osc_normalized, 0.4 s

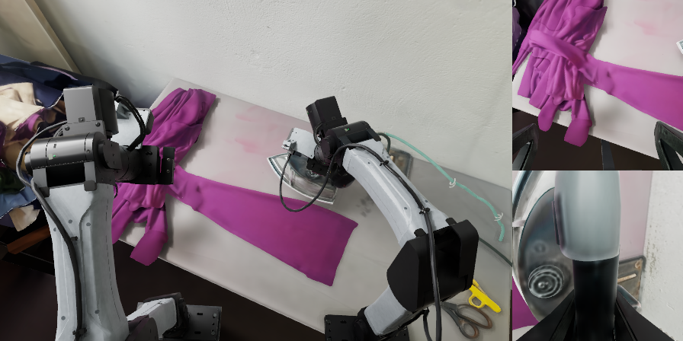R 397 -112 168, 41 -6 -91, 85 -34 41, 28. L 269 274 317, 47 -1 -88, 1 -100 1, 98. Camera -14 50 843, 47 1 -88, 5 -100 2

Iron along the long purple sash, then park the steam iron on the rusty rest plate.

[0.125, -0.319, 0.014, 0.031, 0.012, -0.033, 1.00, 0.000, 0.000, 0.000, 0.000, 0.000, 0.000, -1.00]
